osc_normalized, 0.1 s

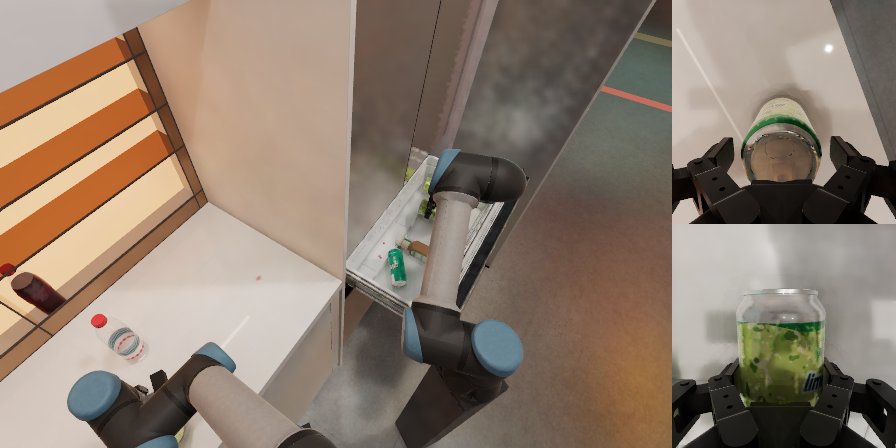R 655 -596 47, -1 9 -100, -61 79 8, 62. L 187 496 354, 0 0 -100, -99 -11 0, 84. Camera -126 198 1313, 55 -25 -79, -41 -91 0

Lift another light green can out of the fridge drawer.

[-0.002, -0.001, 0.015, 0.000, 0.000, 0.000, 0.48, 0.001, 0.000, 0.005, 0.000, 0.000, 0.000, -0.99]
